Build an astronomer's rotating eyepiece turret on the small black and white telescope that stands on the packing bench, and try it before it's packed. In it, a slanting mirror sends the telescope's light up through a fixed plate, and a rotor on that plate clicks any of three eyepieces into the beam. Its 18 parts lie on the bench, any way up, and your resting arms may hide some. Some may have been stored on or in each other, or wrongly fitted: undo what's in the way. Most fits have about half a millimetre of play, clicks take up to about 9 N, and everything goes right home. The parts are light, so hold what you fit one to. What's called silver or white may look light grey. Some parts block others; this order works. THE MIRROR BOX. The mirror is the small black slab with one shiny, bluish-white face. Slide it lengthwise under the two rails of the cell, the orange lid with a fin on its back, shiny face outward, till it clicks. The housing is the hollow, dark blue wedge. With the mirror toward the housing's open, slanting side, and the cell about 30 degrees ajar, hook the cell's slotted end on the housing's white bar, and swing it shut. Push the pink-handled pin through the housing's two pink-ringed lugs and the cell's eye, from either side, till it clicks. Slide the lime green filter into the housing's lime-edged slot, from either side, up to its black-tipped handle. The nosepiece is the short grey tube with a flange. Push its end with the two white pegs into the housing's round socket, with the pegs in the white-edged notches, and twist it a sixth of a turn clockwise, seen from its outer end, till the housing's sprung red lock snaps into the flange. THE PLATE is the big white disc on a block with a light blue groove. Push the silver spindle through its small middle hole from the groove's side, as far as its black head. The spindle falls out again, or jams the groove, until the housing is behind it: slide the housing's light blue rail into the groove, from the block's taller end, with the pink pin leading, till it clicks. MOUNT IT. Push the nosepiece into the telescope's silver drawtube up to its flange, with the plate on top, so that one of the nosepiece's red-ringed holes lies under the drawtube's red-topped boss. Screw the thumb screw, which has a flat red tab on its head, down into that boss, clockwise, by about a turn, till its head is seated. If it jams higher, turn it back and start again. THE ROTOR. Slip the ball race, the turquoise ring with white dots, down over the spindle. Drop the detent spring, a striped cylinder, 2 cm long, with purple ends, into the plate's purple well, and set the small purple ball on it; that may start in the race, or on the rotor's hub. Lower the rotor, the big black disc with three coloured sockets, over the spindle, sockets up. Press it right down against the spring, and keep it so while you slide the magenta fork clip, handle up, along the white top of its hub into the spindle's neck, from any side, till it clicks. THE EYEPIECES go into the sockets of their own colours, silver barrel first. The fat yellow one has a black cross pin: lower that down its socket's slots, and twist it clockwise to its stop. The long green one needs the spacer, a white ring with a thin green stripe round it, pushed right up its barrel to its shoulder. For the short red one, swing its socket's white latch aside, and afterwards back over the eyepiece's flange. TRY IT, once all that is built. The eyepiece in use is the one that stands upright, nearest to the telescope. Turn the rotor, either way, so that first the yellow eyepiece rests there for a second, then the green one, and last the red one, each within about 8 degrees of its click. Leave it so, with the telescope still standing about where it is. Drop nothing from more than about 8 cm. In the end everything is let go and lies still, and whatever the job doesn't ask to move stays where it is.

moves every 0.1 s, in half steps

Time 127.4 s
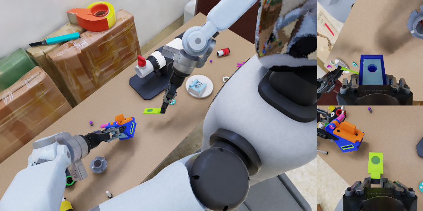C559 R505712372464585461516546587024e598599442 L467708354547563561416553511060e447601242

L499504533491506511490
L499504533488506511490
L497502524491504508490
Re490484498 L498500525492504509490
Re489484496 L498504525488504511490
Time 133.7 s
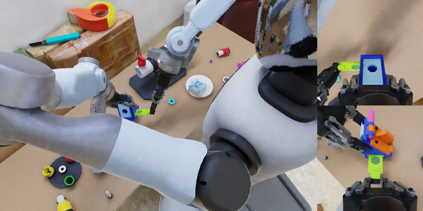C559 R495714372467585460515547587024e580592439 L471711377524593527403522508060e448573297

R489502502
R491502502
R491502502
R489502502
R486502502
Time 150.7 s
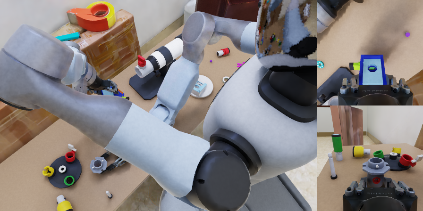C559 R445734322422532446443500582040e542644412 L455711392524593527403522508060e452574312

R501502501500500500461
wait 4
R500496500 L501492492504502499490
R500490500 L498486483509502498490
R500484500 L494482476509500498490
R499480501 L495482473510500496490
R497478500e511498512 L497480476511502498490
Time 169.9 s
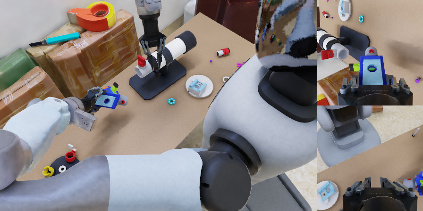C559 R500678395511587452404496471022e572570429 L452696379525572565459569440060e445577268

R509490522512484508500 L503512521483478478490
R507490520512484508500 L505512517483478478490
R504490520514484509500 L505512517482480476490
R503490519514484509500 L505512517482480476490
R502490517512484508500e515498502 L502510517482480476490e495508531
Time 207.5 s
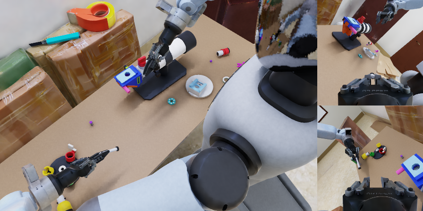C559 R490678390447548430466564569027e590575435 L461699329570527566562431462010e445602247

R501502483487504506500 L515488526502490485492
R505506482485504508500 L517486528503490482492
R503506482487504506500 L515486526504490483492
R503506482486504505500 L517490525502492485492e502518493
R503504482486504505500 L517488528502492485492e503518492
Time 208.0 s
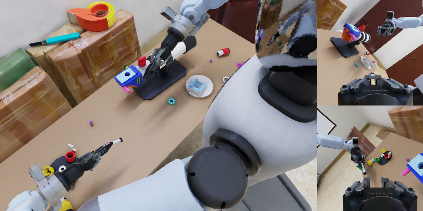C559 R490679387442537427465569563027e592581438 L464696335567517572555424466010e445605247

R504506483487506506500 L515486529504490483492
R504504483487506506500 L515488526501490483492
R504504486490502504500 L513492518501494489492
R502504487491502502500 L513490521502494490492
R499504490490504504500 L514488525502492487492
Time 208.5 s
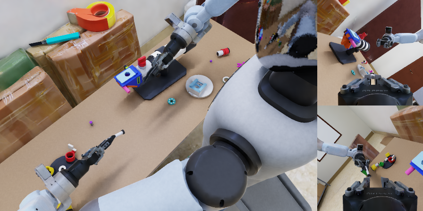C559 R491680384438528427464573558027e593588440 L466694340563509577549418470010e445608247

R502506487488504505500 L520488528502492485492
R502506485487504506500 L520488528502492485492e502520493
R501504489490504504500 L517490522502494487492e505518490
R502506490491504502500 L513488521502492487492
R499504490491504505500 L514488525502492487492
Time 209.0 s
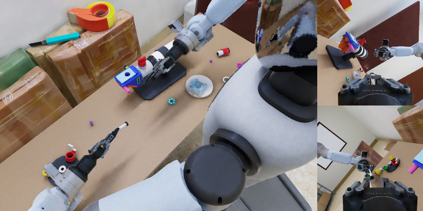C559 R491681382434518427463576553027e594594441 L469692346558501582541413472010e445611246

R502508487488504505500 L518488527504492486492
R501508489488504505500 L520488528504492486492
R501508489488504505500 L520490528502492485492
R501508489491504505500 L520490528502494487492
R501508492491502505500 L521490527501494489492
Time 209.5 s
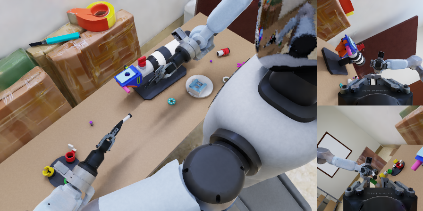C559 R492683379431509428461579547027e593601442 L472690352551494586534410474010e444613248

R501506492490502504500 L521488527502494490492
R499510493493504504500 L521490524502496490492
R499508490494502502500 L518490524502496490492
R499506493494502502500 L516492521503496492492
R499504493494502502500 L516492518502496493492
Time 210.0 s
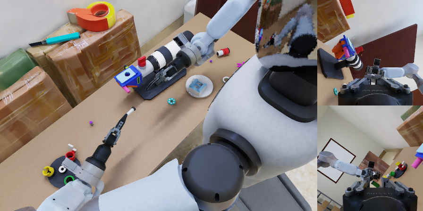C559 R492685378429503429460581543027e593607442 L475688358546490588529408474010e443615250

R499506493 L515492516502496493492
R498502494496500501500 L511492512502498493492
R495500491 L509496510e493498517
R492502488497502503500 L506494510e493496517
R491502487 L507494507501498499492
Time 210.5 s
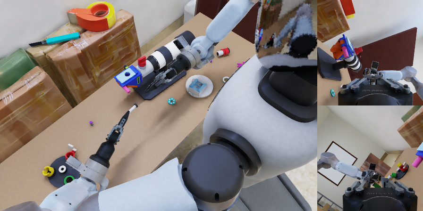C559 R491686376428500430459581542027e592609442 L477687360544488589526407474010e443616253

R494504487496500501500 L505494506
R492500488 L508496506500498497492
R492502488 L505498506
R491500490499502501500 L505496506502500496492
R494502490 L505496506
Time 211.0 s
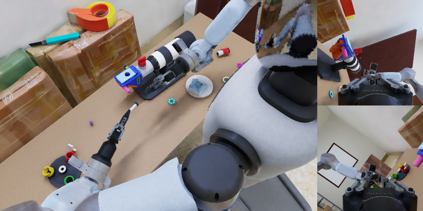C559 R490686374428498431459581541027e590611442 L478687361543487589525407474010e443616253

R494502487496500501500 L507496507
R494500487 L504496507500498497492
R492502488 L505496509
R492500491497500500500 L507496507e495498515
R491500490 L507494507502498496492e495498518
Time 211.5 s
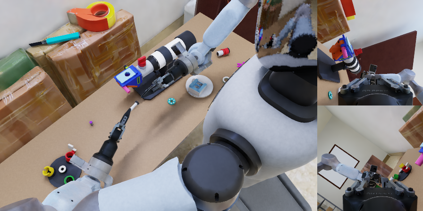C559 R488686372428496431458582539027e588613442 L478687362542486590524406475010e442616254

R495502491499500501500 L507494505
R498500494 L505496503
R499500496e487498498 L503498503
Re487496498 L503498503
hold
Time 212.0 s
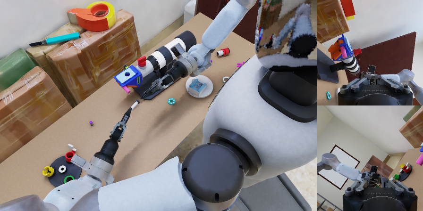C559 R488687371428495431458582539027e587614442 L479687363541486590523406474010e442616256

hold
hold
R492500491497502500500
R485500484
R490502482
R491500487
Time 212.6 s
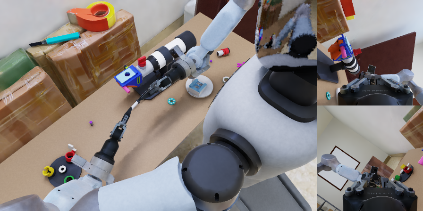C559 R486687369427495432458582538027e585615441 L479687363541485590523406474010e442616256

R491500490
R491500490
R491500490e478496496
R492500491e476494497
R495500491
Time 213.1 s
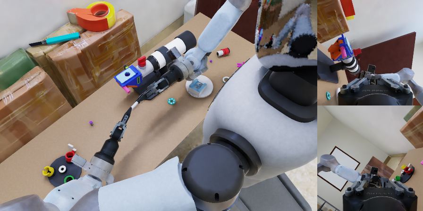C559 R483687367427495432458582538027e581614441 L479687363541485590523406474010e442616256

R493500493
R496500493
R499500496500500500473
R499500499500500500473
R499500499500500500482
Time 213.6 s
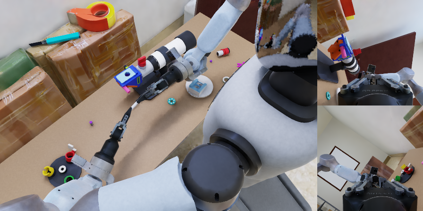C559 R483687367427495432458582538017e581614441 L479686363541485590523406474010e442616256

R499500499500500500484
R499500499500500500484
R500500497500500500484
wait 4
L501500499
L500500497
L500500497500500500514
L500500497500500500510
L499500499500500500508
hold
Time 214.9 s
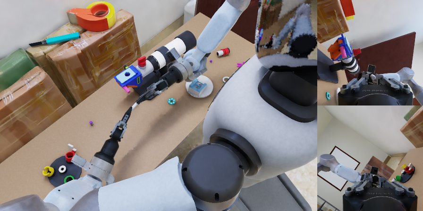C559 R483687366427495432458583538017e580614441 L479686363541485590523406474019e442616256

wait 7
L496502490
L491502478
L486506472
L490504482
R501500501 L490504482
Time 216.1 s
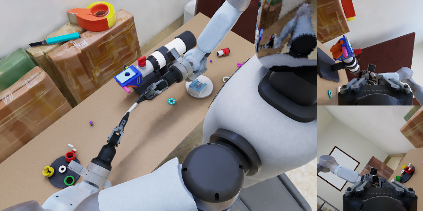C559 R483687366427495432458582538017e580614441 L477687358541485590523406474019e443616253

R503500503503498500490 L490504477
R504500504e490486498 L486506472
R504500504503498500490 L487506474
R506502500 L486506475
R504502502503498500490 L489506478
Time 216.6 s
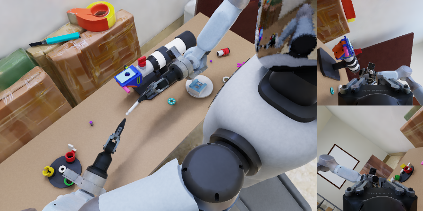C559 R484687367428496431458582540017e580611440 L474688351541485590523406474019e444615250

R512504508509496498490 L494504487
R520506514514494498490 L499502496
R523504517516492497490
R525506516516492497490
R516502512511494498490
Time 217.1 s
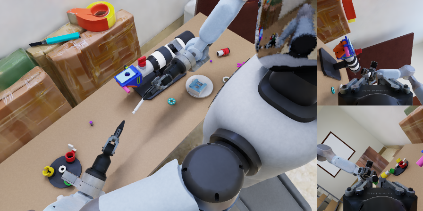C559 R488688371432507427457577547017e581604441 L473688350541485590523406474019e444615249

R518504511510494499490
R522506513513494497490
R524506518516494497490
R525504516514492498490
R518504511511494498490
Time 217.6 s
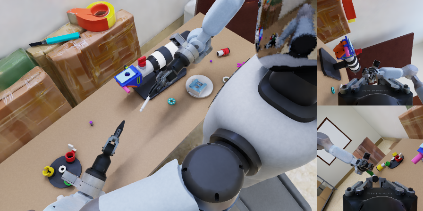C559 R493690374437516424455572553017e582598440 L473688350541485590523406474019e444615249

R516504512511494498490
R522504513513492497490
R525506516514492495490
R525504516514492498490
R518502511511494498490
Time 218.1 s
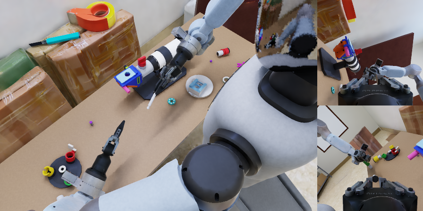C559 R499692379442528423453566559017e583590439 L473688350541485590523406474019e444615249

R518504511511494498490
R521506511513492497490
R523506514516492497490
R523504514516492497490
R519504510511494498490
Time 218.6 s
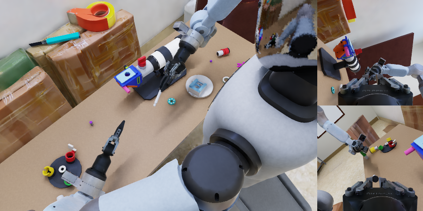C559 R504693383448539424451559564017e584583437 L473688350541485590523406474019e444615249

R519504510511494498490
R522506510511492498490
R522504513514492498490
R525506516516492497490
R518502511511494498490
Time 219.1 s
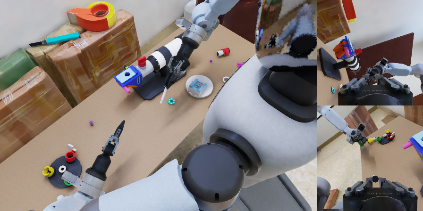C559 R509694387453548426448553567017e584577435 L473688350541485590523406474019e444615249

R518504511510494496490
R523506511513492497490
R523506514516492497490
R523506514514492498490
R518504508511494498490
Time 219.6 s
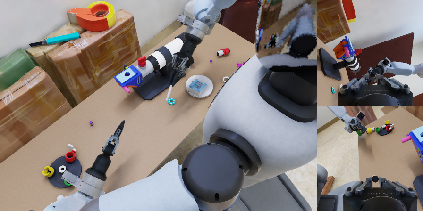C559 R515696391459559430445545570017e584571432 L473688350541485590523406474019e444615249

R519504510511494498490
R523504511513492497490
R525506516514492498490
R523506514516492497490
R518504508510494496490
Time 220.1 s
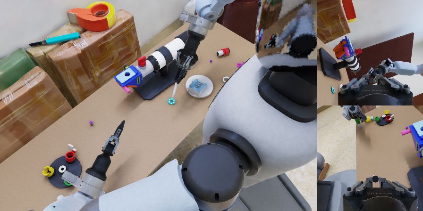C559 R520697395465568435441538572017e584565429 L473688350541485590523406474019e444615249

R518504508510494496490
R525506513513494497490
R526504514516492497490
R525506513516492497490
R518504508511494498490e503486492
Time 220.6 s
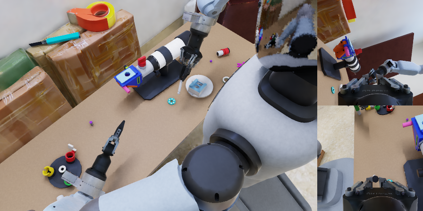C559 R525699400470576443438530572017e583560425 L473688350541485590523406474019e444615249

R519504510509494498490e505488493
R522504513511492498490
R525506516516492497490
R525504513516492497490
R519504507510494496490
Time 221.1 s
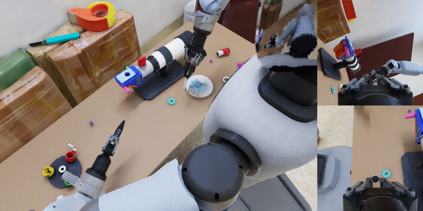C559 R530700404475583450434523572017e583556422 L473688350541485590523406474019e444615249

R519504510510494496490
R523506514513492497490
R526506514514492498490
R525506513516492497490
R519504507511494498490
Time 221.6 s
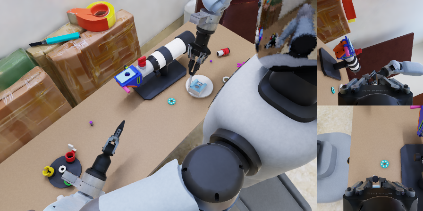C559 R535702408480589460430515569017e581551418 L473688350541485590523406474019e444615249

R521504508510494496490
R525506513513494497490
R526506514516492497490
R526506512513492497490
R521504508510494496490
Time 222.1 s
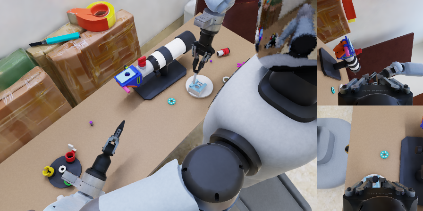C559 R541703412484594470426509566017e580548414 L473688350541485590523406474019e444615249

R519506510511494498490
R522506510513494497490e509492495
R525506510512494495490e511494498
R517504507510494499490
R514504506510494499490
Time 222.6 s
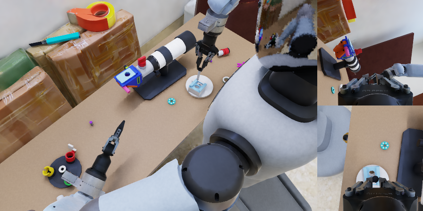C559 R545704416487597479423503563017e581546413 L473688350541485590523406474019e444615249

R517504504507496496490
R511508501
R508514501503498500490e508508512
R508516501e509512516
R505514493
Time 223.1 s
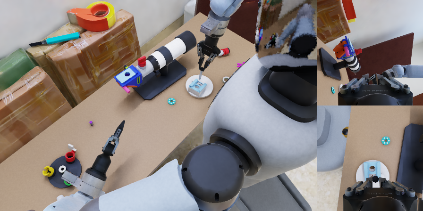C559 R547707418488598483421501562017e581547413 L473688350541485590523406474019e444615249

R503514495501498499490
R503514497
R504512496
R504512496
R503510497501498499490
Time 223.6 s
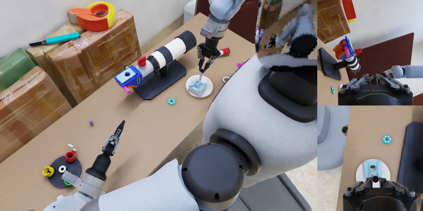C559 R548709418489598484421500561017e580549415 L473688350541485590523406474019e444615249

R504510499
R504512496e504510510
R504512496e505510512
R500512497500500500490
R500512500
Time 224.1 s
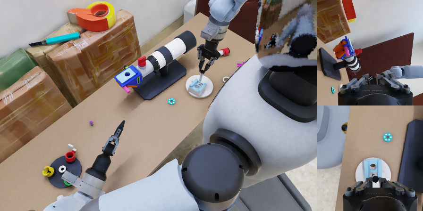C559 R548711418489598485420500561017e580550416 L473688350541485590523406474019e444615249

R503510497501498499490
R503506497
R502504496
R502502493
R500502494
R500502494
R502502496
R502502496
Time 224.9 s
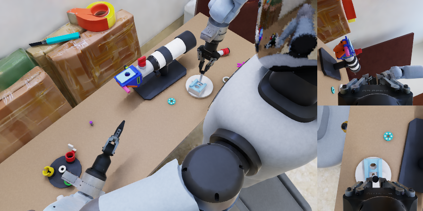C559 R549712418489598486420500560017e579551417 L473688350541485590523406474019e444615249

hold
hold
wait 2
R500504500
R500508500
R500510500500498500490
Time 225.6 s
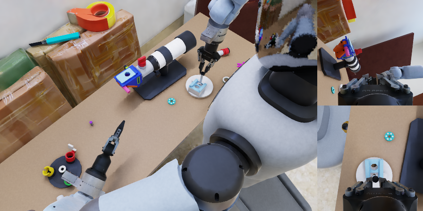C559 R549714418490598486420500560017e579552417 L473688350541485590523406474019e444615249

R499510501
R499510501500496500490
R499508501
R497508503
R497510503501496501490
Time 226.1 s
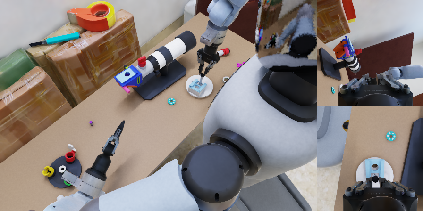C559 R549716417490598485418500558017e577554419 L473688350541485590523406474019e444615249

R499510501
R499506501
R499504501
R498504504
R498504504
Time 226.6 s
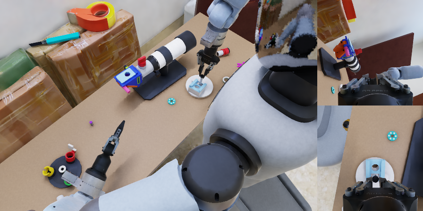C559 R549717417490598485418500557017e576555419 L473688350541485590523406474019e444615249

R498506504
R497506503
R500508503
R498510504
R500508503
